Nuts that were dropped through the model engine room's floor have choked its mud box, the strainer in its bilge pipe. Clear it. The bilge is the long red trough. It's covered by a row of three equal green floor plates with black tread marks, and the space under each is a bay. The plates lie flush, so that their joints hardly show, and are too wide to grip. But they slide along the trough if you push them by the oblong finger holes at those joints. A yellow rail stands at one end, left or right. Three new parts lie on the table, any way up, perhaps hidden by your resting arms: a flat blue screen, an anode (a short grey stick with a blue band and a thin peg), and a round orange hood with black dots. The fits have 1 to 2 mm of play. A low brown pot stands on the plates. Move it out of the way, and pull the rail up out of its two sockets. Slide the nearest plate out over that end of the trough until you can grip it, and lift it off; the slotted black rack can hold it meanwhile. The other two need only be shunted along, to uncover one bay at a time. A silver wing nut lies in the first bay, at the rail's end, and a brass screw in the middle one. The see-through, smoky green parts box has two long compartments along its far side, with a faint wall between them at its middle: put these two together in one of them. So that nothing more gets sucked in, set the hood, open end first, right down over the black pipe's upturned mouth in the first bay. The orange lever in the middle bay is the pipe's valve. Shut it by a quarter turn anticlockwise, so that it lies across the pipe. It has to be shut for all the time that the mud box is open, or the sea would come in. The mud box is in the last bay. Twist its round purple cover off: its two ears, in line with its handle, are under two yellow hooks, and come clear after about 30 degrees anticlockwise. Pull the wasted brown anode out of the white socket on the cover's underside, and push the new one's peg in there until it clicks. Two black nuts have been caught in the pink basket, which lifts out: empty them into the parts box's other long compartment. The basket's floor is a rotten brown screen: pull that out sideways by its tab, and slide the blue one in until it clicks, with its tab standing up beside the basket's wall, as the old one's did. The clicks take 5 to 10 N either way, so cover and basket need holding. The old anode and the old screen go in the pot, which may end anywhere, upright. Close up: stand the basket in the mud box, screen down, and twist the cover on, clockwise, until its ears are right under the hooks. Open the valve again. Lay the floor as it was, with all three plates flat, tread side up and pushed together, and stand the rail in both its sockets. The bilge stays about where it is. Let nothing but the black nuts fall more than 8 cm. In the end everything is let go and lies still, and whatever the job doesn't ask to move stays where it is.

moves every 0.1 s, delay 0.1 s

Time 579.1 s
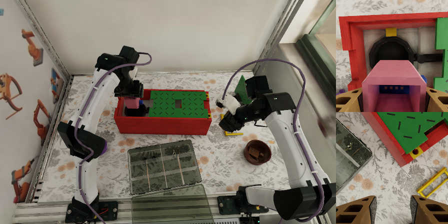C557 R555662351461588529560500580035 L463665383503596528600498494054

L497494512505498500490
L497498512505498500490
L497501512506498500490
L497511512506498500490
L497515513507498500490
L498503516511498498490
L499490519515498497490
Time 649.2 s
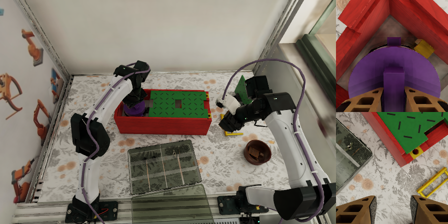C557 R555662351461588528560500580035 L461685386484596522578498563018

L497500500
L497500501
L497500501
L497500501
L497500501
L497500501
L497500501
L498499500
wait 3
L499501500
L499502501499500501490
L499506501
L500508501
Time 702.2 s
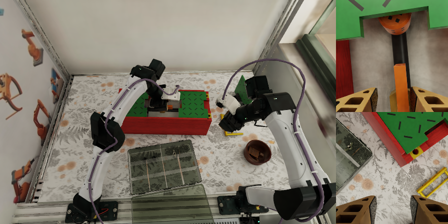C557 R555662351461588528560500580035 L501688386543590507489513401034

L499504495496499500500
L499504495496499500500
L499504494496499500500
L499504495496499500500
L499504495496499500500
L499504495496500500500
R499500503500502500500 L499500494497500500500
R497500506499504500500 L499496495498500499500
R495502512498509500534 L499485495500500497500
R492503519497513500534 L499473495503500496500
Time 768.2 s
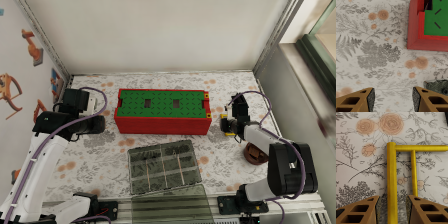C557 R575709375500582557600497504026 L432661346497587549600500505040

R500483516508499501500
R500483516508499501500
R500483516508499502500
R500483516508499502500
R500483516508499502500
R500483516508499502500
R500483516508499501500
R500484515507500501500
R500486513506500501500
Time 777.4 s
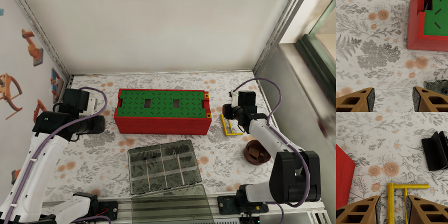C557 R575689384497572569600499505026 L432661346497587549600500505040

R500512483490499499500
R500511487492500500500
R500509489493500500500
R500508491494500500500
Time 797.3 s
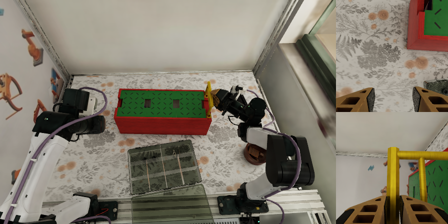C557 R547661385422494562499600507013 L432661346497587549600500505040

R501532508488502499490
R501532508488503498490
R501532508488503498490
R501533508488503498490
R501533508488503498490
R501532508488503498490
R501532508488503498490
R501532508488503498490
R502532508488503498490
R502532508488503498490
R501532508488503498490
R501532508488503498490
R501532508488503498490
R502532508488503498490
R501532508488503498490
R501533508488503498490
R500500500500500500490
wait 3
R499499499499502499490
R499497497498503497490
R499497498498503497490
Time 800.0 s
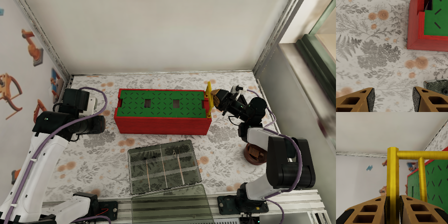C557 R547661385422496563500600507013 L432661346497587549600500505040

R500497499
R500497499
R500497499
R500497499
R499496499
R499496499
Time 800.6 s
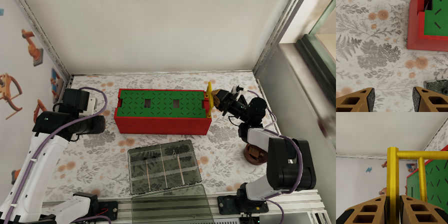C557 R548662385423497564500600506013 L432661346497587549600500505040

R498496500
R498497500
R498497500
R498496499
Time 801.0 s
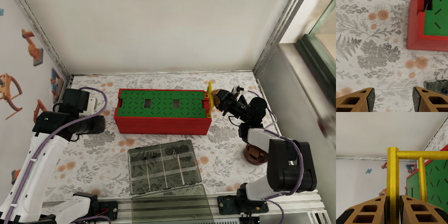C557 R548662385424497565501600505013 L432661346497587549600500505040

R497496499
R497496499
R498496499
R498496499
R498496499
R498495499
R499494499
R499494499
R499494499
R499495499
R499495499
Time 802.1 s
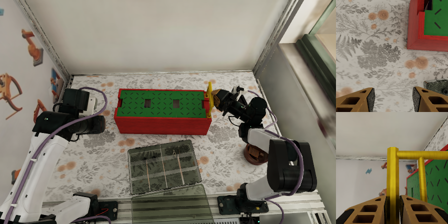C557 R548661385424497565501600505013 L432661346497587549600500505040

R499496499
R499496500
R499496500
R499496500
R499497500
R499496500
R499496500
R499496500
R499496500
R499496500
R498496500
R498497500502499501490
R498497501
R499497501
R499497501
R499497501
R499497501
R499497501
R499497501
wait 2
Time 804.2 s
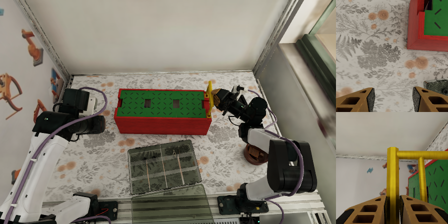C557 R548660384424496565500600507013 L432661346497587549600500505040

R499502501
R499502501
R500503501
R500503502
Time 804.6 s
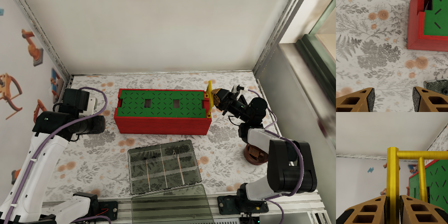C557 R547660384424495565500600507013 L432661346497587549600500505040

R500503501
R500503502
R500503502
R500503502
R500503501
R500503502
R500503501
R500502501
R500502501
R500502501
R500503501
R500505502
R500508503497500501490
R500511504496500501490
R500514504495500501490
R501516505495500501490
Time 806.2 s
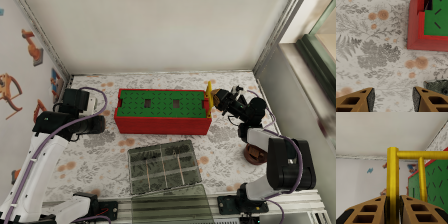C557 R547662385424496565499600505013 L432661346497587549600500505040

R501514504496500500490
R500518504494500500490
R500521505493500500490
R501523505493500500490
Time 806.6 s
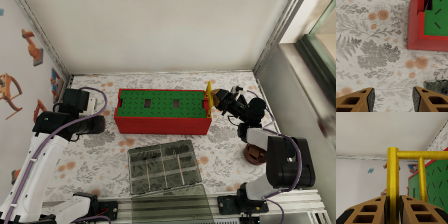C557 R547662386424495564498600506013 L432661346497587549600500505040

R501525506492500499490
R501528506491500499490
R502530507490501499490
R502531507490501499490
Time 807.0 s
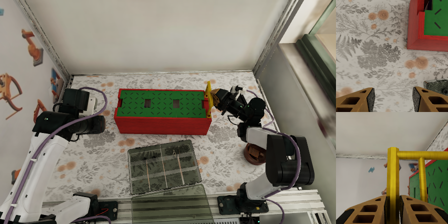C557 R547662386423494563497600506013 L432661346497587549600500505040

R502532507490501499490
R502532506490502498490
R502532506490502498490
R502532506489502498490
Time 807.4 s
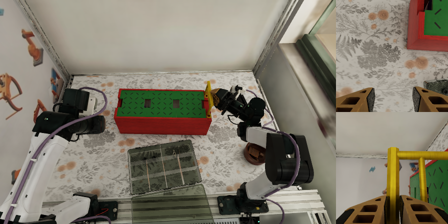C557 R547662386422494563496600506013 L432661346497587549600500505040

R502532506490502498490
R502532506490502498490
R502532505490502498490
R502532505489502498490
R502532505489502498490
R502532505489502498490
R502532505489502498490
R502532505489502498490
R502532505489502498490
R502531505489502498490
R502531505490502498490
R502531505490502498490
R502531505490502498490
R502531505489502498490
R500500500500500500490
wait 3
R500499497500501498490
R501496495500502497490
R501496495500502497490
R501497495500502498490
R501497496
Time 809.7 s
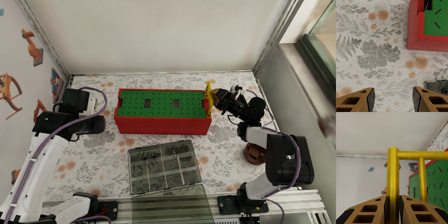C557 R547662386423495563498600506013 L432661346497587549600500505040

R501497496
R501497496
R501497496
R501497496
R501497496
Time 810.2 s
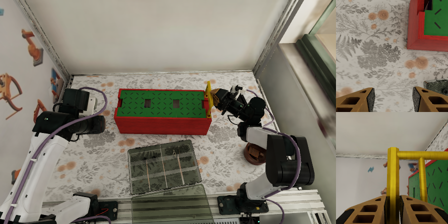C557 R547662386423495563498600506013 L432661346497587549600500505040

R501497497
R500498499
hold
hold
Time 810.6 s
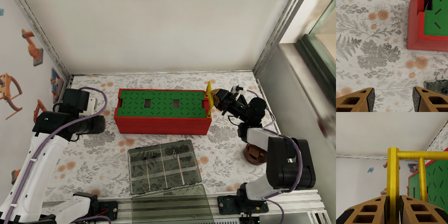C557 R547661385423495564499600506013 L432661346497587549600500505040

R500498499
R500498499
R500497499
R500497499
R500497499
R500497499
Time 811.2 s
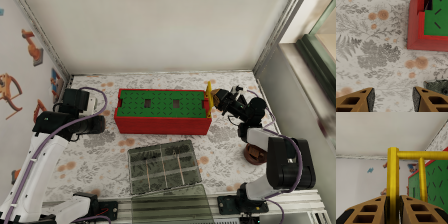C557 R547661385423496564499600506013 L432661346497587549600500505040

R500497499
R500497499
R500497499
R500498499
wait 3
R500501500
R501502500
R501505501498500500490
R501508503
R501512504496500500490
R501516505495500500490
R501519506494500500490
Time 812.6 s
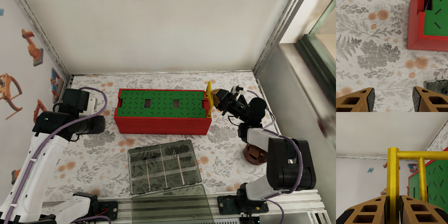C557 R547661385423496564499600505013 L432661346497587549600500505040

R501521507494500500490
R501523507493500500490
R501523508493500500490
R501526508492500500490
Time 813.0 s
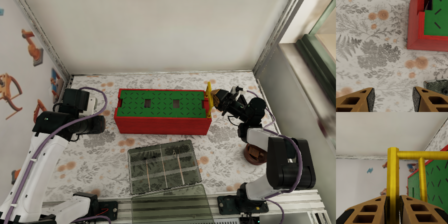C557 R547662385423496564499600505013 L432661346497587549600500505040

R501527509492500500490
R501528509492500500490
R501529509492500500490
R501529509491500500490
R501529508491500500490
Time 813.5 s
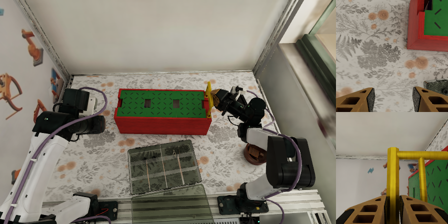C557 R547662385423495564498600505013 L432661346497587549600500505040

R501529508491500499490
R501529508491500499490
R501529508491500499490
R501529508491500499490
R501529508491500499490
R501529507491500499490
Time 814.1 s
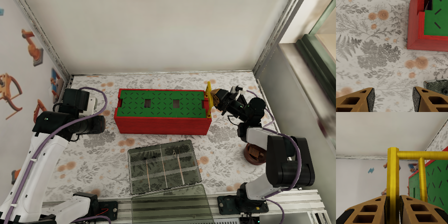C557 R547662386423495564498600505013 L432661346497587549600500505040

R501529506492501499490
R501528506492501499490
R501529506492501499490
R501529506492501499490
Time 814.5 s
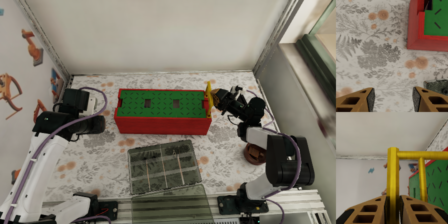C557 R547662386423495564497600505013 L432661346497587549600500505040

R501528506492501499490
R501529506492501499490
R501529506491501499490
R501529506491501499490
R501529506491501499490
R500500500500500500490
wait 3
R500498498501500499490
R500494495502501498490
R500495495502501498490
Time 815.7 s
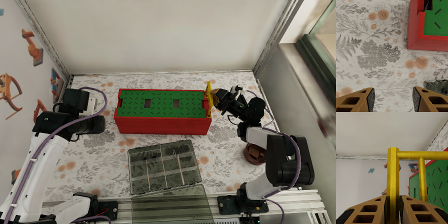C557 R547662386423495564497600505013 L432661346497587549600500505040

R500495496
R500495497
R500495497
R500495497
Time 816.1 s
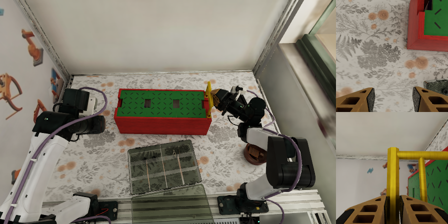C557 R547662385424496564499600505013 L432661346497587549600500505040

R500495497
R500495497
R500495497
R500495498
R500495499
R500496499
R500496500
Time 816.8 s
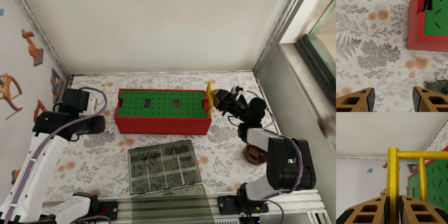C557 R547661385424496564499600505013 L432661346497587549600500505040

R500496499
R500496499
R500496499
R500496500
R500496500
R500496500
R500496500
R500496500
R500495499
R500495499
R500496499
R500498500
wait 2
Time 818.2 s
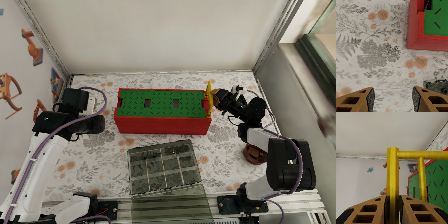C557 R547660385424495565499600506013 L432661346497587549600500505040

hold
hold
R500499501501501502490
hold
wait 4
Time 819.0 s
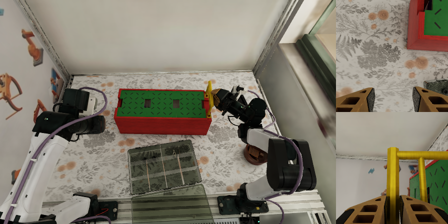C557 R547660385424494565499600507013 L432661346497587549600500505040

hold
R500503501
R500504501
R500504501
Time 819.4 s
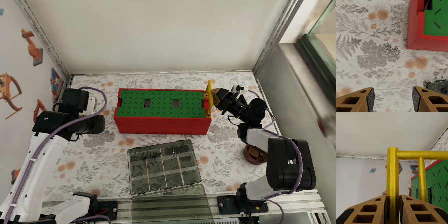C557 R547659385424493565498600508013 L432661346497587549600500505040

R500504501
R500504501
R500504501
R500504501
R500504501
R500504501
R500503501
R500503501
hold
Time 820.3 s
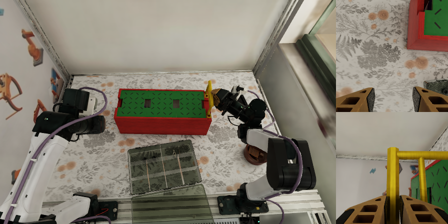C557 R547660385424493565497600508013 L432661346497587549600500505040

hold
hold
hold
hold
R501501500
R502500499499501499490
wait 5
R501498499
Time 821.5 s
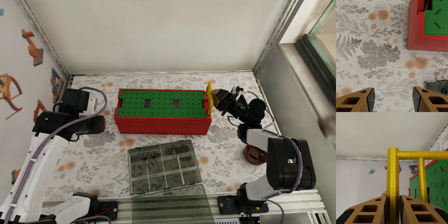C557 R547661385425494566498600506013 L432661346497587549600500505040

R501496499
R501496499
R501497499
R501497499
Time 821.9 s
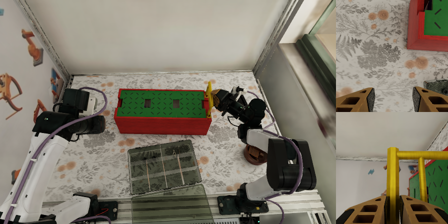C557 R547661385425495566498600505013 L432661346497587549600500505040

R501497499
R501497499
R501496500
R501497500
R500497500
R500497500
R500497500
R501497500
R501497500
R500498500
R500498500
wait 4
R499500500
R500501501500500500490
R500504502499500500490
R500507503498500500490
R500512504496500500490
R501517506495500500490
R501517506495500501490
R501520507494500501490
R500520506494500501490
